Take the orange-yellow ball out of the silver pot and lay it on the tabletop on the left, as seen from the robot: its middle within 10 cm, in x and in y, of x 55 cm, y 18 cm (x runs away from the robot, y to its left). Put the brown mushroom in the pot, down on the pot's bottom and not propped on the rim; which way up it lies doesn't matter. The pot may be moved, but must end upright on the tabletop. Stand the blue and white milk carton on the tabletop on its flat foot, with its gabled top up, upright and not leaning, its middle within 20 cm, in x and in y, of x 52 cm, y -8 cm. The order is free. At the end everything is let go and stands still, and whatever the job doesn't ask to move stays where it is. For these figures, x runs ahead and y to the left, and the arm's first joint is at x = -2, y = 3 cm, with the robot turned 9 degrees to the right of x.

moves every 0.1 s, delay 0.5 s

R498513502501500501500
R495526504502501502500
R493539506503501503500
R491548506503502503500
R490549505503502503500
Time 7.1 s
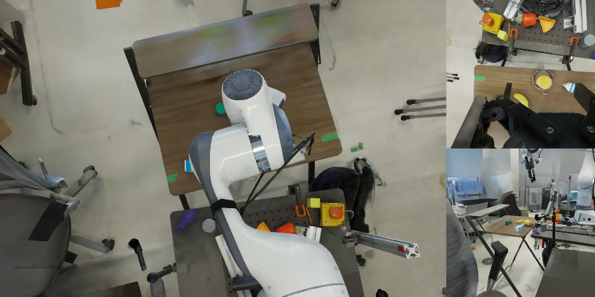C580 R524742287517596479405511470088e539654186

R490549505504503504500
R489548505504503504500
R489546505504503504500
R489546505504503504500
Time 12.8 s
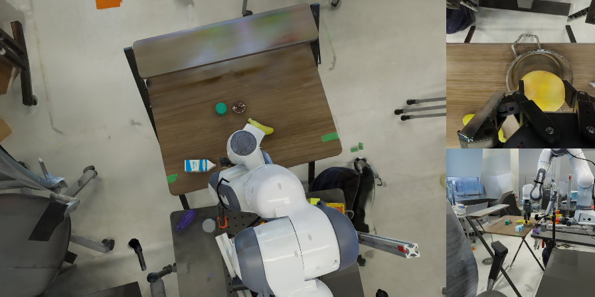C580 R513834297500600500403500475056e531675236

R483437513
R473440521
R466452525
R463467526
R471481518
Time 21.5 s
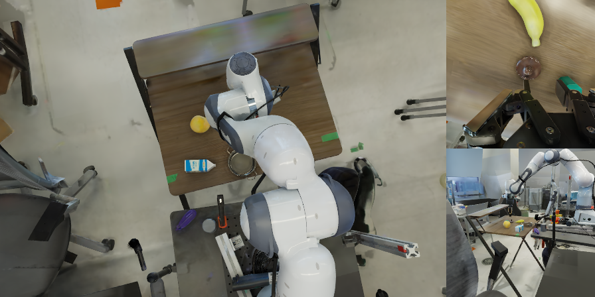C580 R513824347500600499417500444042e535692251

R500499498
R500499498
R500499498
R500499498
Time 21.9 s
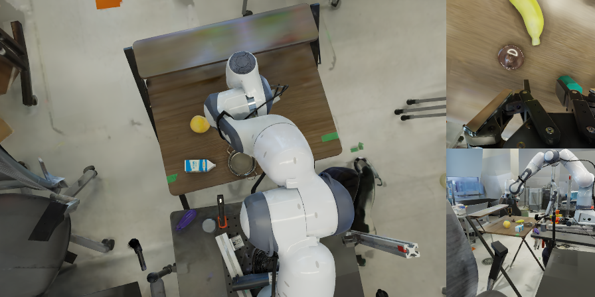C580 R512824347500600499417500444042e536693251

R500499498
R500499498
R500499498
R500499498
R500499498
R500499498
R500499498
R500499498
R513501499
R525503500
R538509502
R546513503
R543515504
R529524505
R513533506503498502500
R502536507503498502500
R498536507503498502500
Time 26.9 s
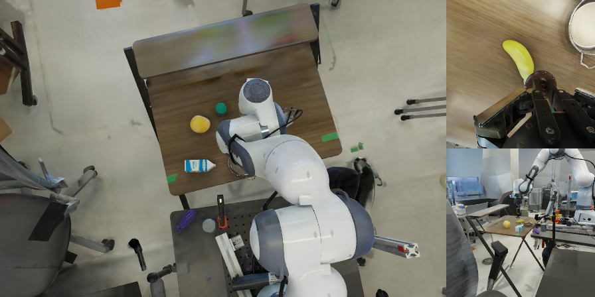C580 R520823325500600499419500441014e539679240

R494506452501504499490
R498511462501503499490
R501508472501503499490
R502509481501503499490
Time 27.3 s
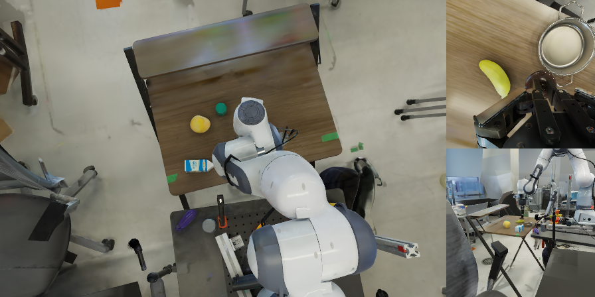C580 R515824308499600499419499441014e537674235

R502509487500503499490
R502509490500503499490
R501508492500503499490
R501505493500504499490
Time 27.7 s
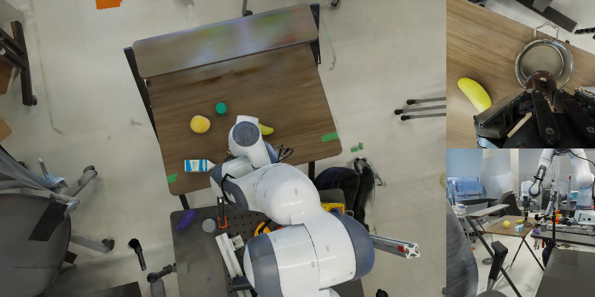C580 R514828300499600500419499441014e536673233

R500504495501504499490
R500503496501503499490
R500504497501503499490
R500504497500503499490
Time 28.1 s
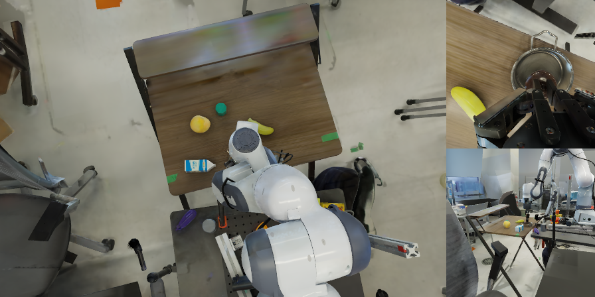C580 R514832298499600499419499441014e535674235

R500502497500503500490
R500499498500503500490
R500498497500503500490
R500498497500503500490
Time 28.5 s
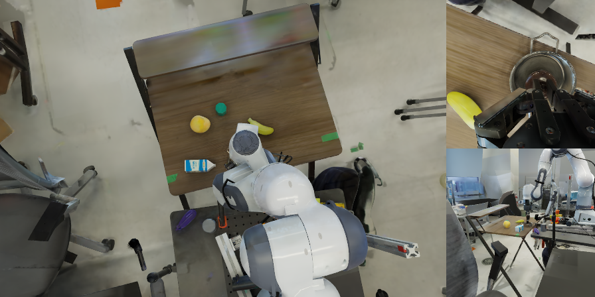C580 R514835297500600500419500441014e534676237

R500498497500503500490
R500498497500503500490
R500498497
R500498497
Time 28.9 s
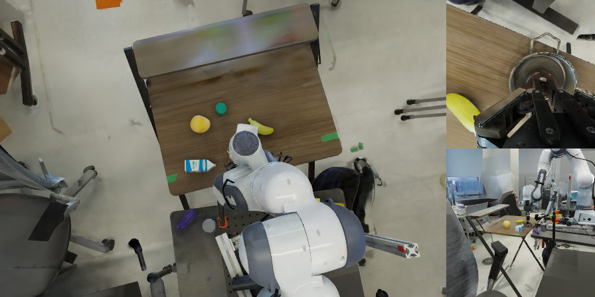C580 R514836297500600500419500442014e534676238

R500498497
R500498497
R500498497
R500498497
R500498497
R500498497
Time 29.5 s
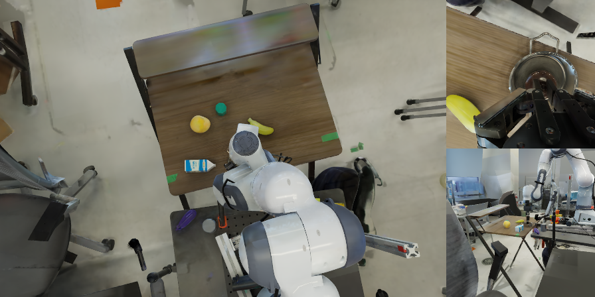C580 R514836297500600500418500443014e534676238

R500498497
R500498497
R500498497
R500498497
R500498498
hold
R501498501
R500498502
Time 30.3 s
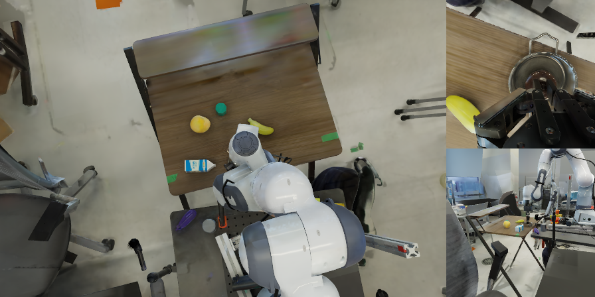C580 R514836297500600500418500443014e534676238

R500498502
R500498503
R500498502
R500499502
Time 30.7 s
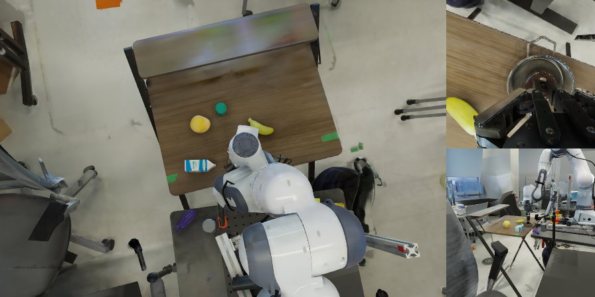C580 R514836296500600499418499443014e534676237

hold
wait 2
R501501501500500500520
R501501500500500500520
R501501501500500500520
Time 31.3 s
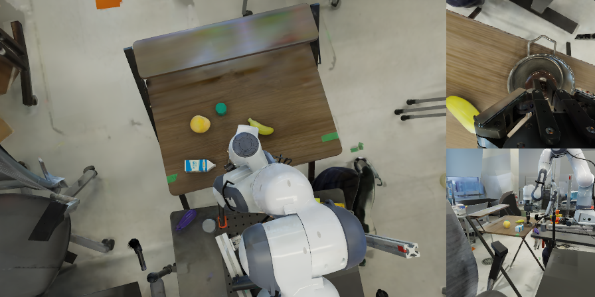C580 R514835296500600500418500443014e534676237

R501501501500500500512
R501501500
R500501500
hold
hold
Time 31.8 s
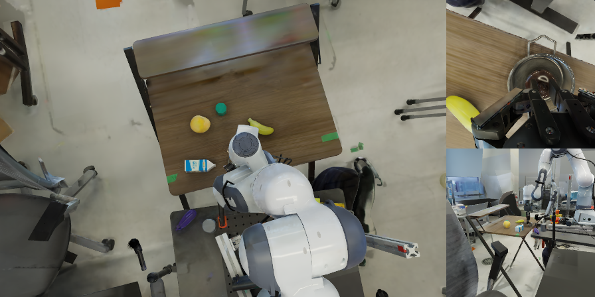C580 R514835296500600500418500443030e534676237

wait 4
R500487500
R500474500
R496465500502494501500
R494461498503489502500
R487466494504482504540
R482474491505477505540
R477482491506475506540
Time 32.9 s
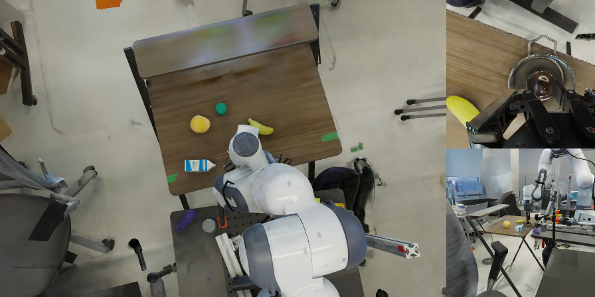C580 R513833298499600501418500443034e535674235

R473488492507474508533
R472493494506474509525
R471495495506474509516
R471497498506474510508
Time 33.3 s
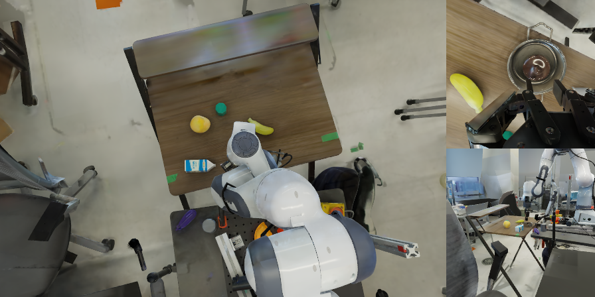C580 R508824298494600506428500431049e537671231

R469500499505474510500
R468503500504474511500
R467505501504475512500
R475505504503482510500
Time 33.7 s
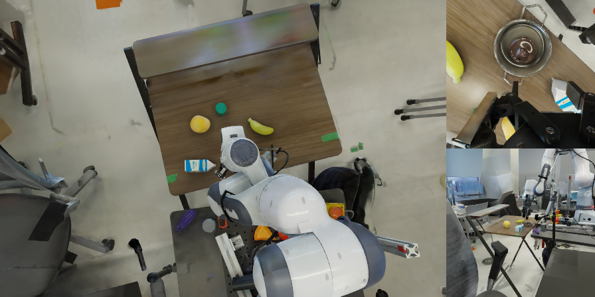C580 R499821296485598509448500414079e542670230

R476505506502483509500
R477505508502484509500
R476504508502484508500
R481504508501487507500
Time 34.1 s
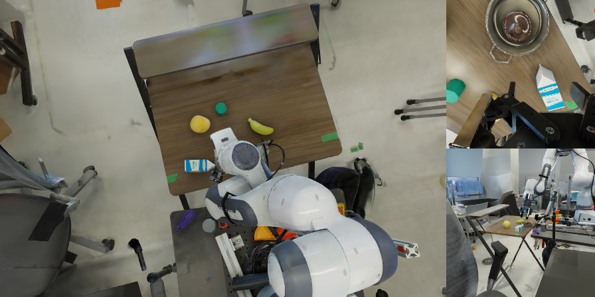C580 R492821294475597508469500405079e547671232

R484506507501489506500
R486506507500489505500
R487507506500489505500
R488507506499489505500
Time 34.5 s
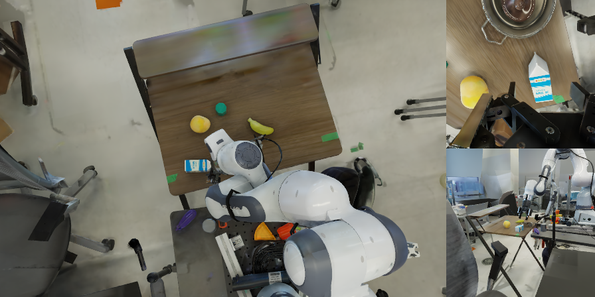C580 R486822294467594506483500401079e554675235

R488508506499490505500
R490507506499491505500
R492505506500493504500
R494504506500495502500
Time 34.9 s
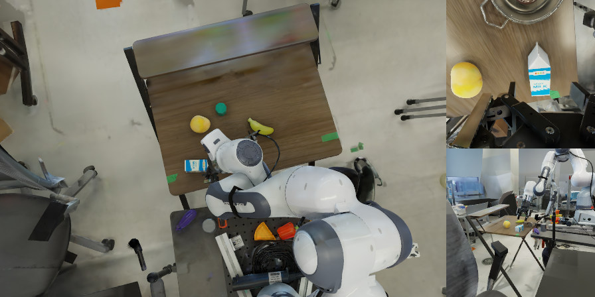C580 R482823294462593503493501400079e558679238

R496503506500496501500
R497502506500497501500
R497501505
R498501504
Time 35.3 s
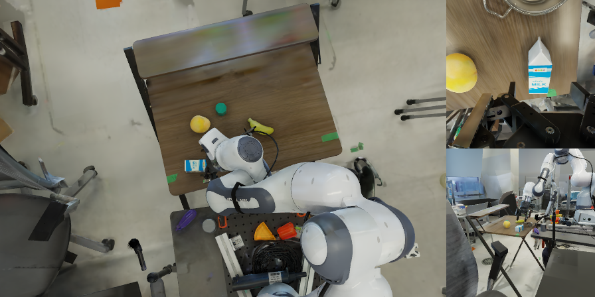C580 R480824294459591500500500400079e561683240

R498501503
hold
hold
hold
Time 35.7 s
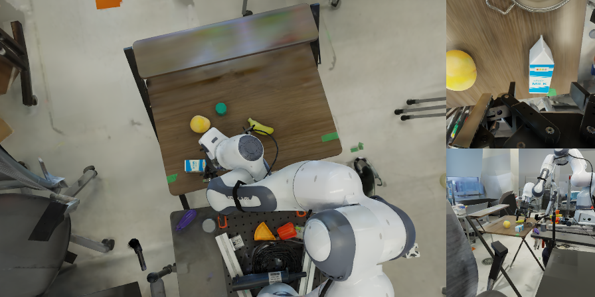C580 R479824295458591500502501400079e562684241

hold
hold
hold
R497511498
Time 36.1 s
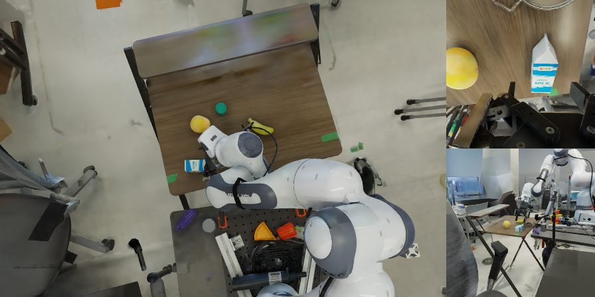C580 R479825296458591499503501400079e563685242

R493523498499502500500
R490533498
R486539501
R485535503
R487530505
R491520506
R495512507502502499500
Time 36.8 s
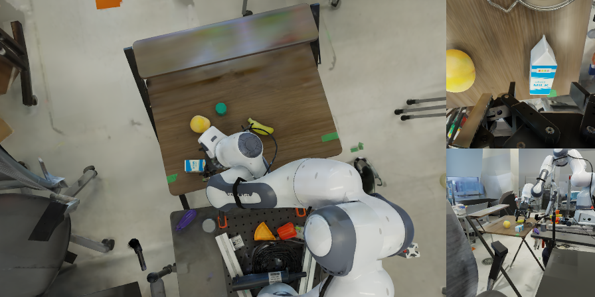C580 R479828294458591498503499400079e562688244

R498506506503502499500
R499503506503502499500
R499503504503502499460
R499503504502502499460
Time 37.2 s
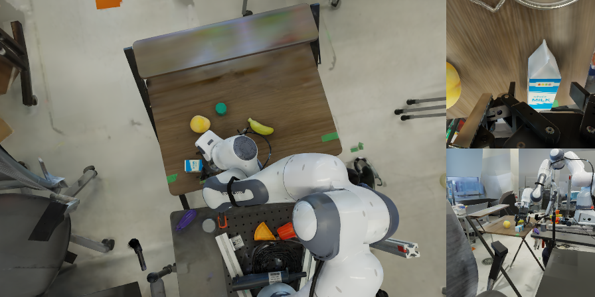C580 R475837294457590496503498400079e559693249

R499502502501501499460
R499501501501501499460
R500500501501501499460
R501499501500501499460
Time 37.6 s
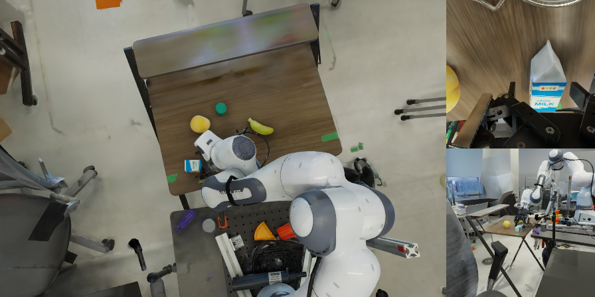C580 R475838295457590498502499400072e557695251

R502499500500500499461
R503499499500500499464
R503499499500500499464
R503499499500500499464
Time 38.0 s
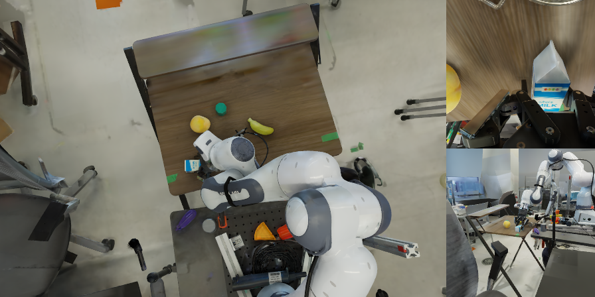C580 R474839295457590499502500400038e556695251

R503499499
R502499499
R502499498
R501499498
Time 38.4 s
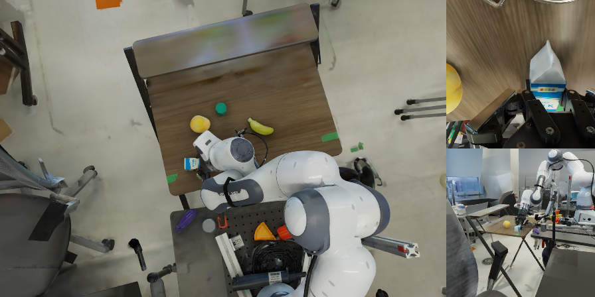C580 R474839295458591500501500400036e555695251

R501485498499500497490
R501471497499501495490
R508455498499502487490
R514442498499504480490
R527446500499504477490
R536452502499505476490
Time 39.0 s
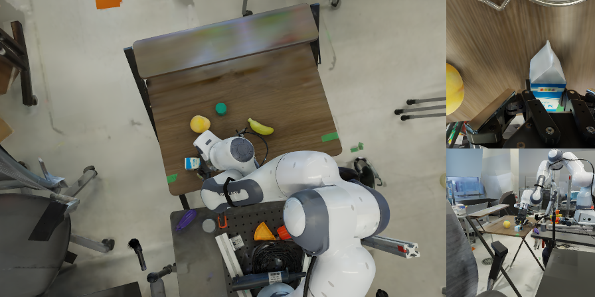C580 R475838296459591500501501400036e554691249

R539466501499505480490
R545481502498505482490
R548493501497505482490
R544500501497504484490
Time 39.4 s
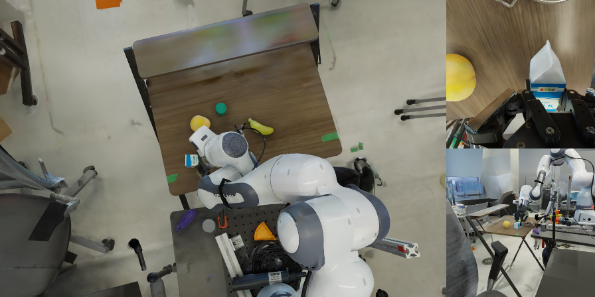C580 R477827298471596500499500400036e549683243

R543503503497503484490
R542503506496503483490
R538504507496503484490
R539504509496503483490
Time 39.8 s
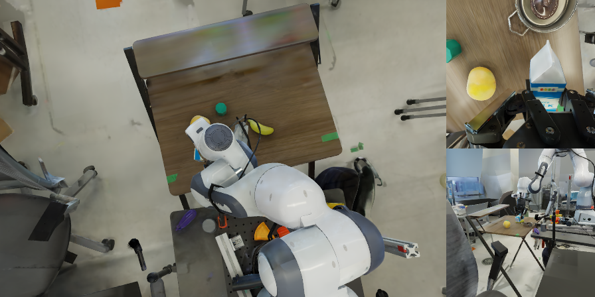C580 R489817301492600502493501400036e541671232

R540505509495503483490
R537506508495503484490
R538508508495503484490
R540510508494503483490
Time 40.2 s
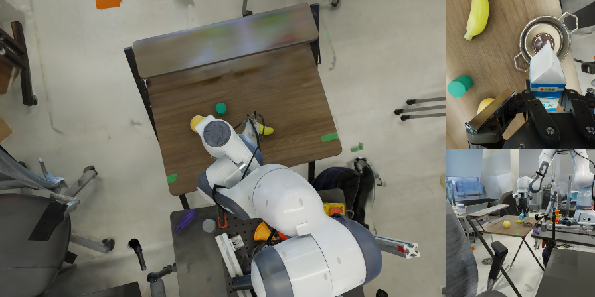C580 R504817302510600501489502401036e538669229

R536513507494503484490
R537516508493503484490
R538518509492503484490
R535520508492503485490
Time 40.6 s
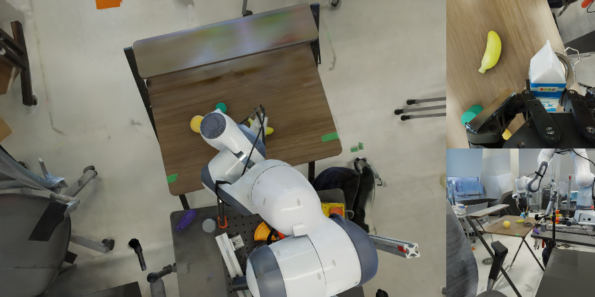C580 R517815306527596499485503401036e536670230

R537521509492503485490
R539521510491503484490
R536521508491503485490
R537521509491503484490
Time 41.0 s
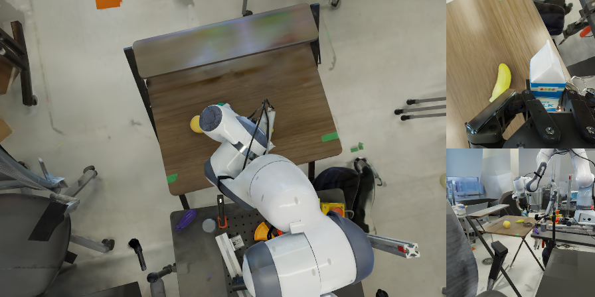C580 R530813308544590495481504402036e535671232

R538522509490504483490
R535523508490503485490
R536525508490504484490
R539528508489504484490
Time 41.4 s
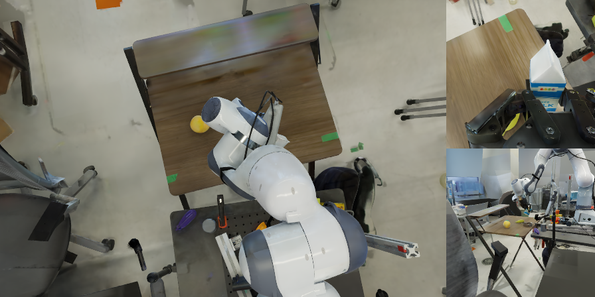C580 R544812312560580490477505403036e533676237

R536528507490504485490
R534537506489504485490
R531543505489504485490
R527547503489503486490
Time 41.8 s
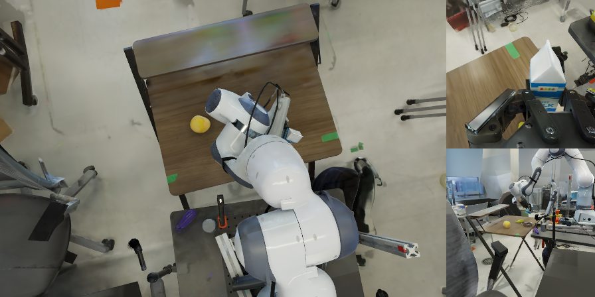C580 R557811315572568484473505404036e532682243

R518545501490503490490
R510545498491502492490
R505543496491502495490
R502541495492502496490
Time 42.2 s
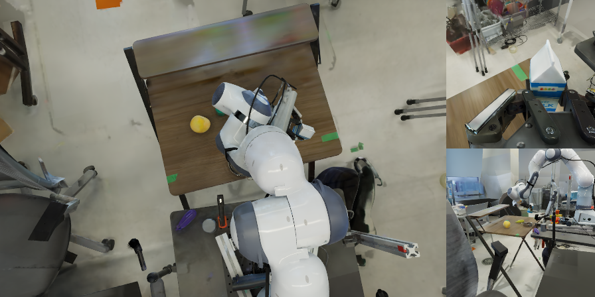C580 R567813318580556478470505405036e530690249

R502539493492502497490
R502538492492502498490
R502537491492502499490
R501537490493501500490
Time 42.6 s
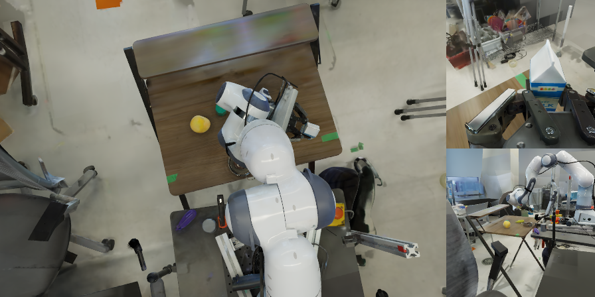C580 R571819320585547475469505405036e528700254

R501536489493501500490
R501536488493501501490
R501533488493501501490
R501530488493501501490
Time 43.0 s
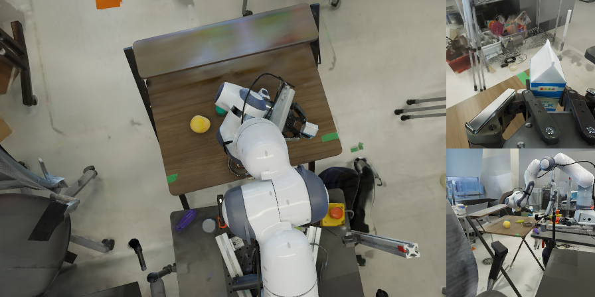C580 R572823321586544474468506405036e526706256

R501528488493501501490
R501527487493501501490
R501527487493501501490
R501527487493501501490
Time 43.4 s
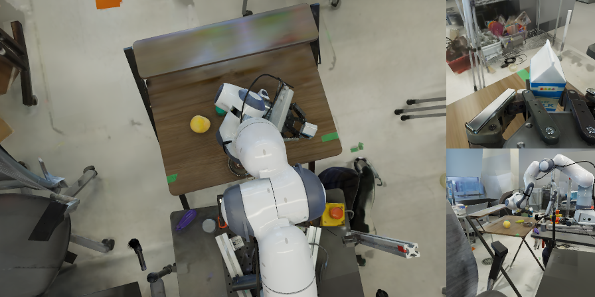C580 R572825322586543474468506405036e526708257

R501525488493501502490
R500520490494501502490
R499513493495501502490
R499505497497501502490
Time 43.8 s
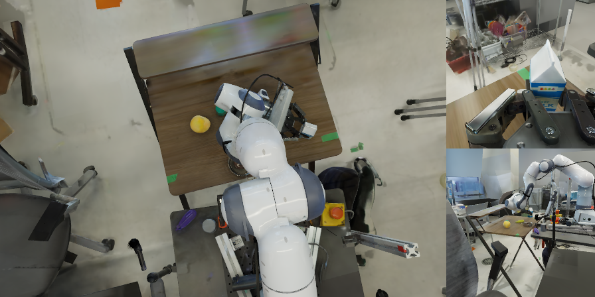C580 R572826322587543474468506405036e526710258

R499500499499502503490
R499499499500502503490
R499499498
R499499498
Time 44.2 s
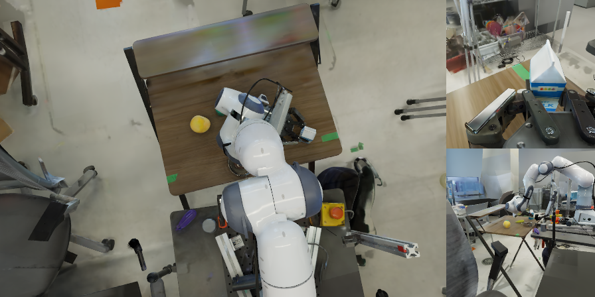C580 R572832319587541472469502405036e526713259

R499499497
R498499497
R498499497
R499499497
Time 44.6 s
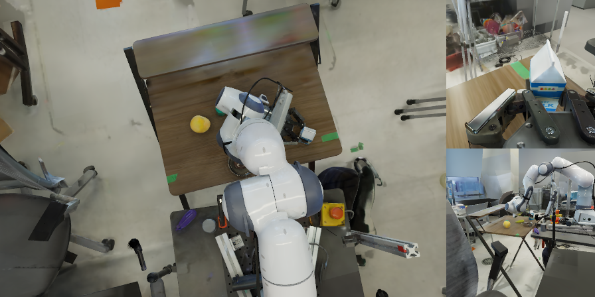C580 R572832319586542470467500406036e526715259

R499499498
R500499498
R500499498
hold
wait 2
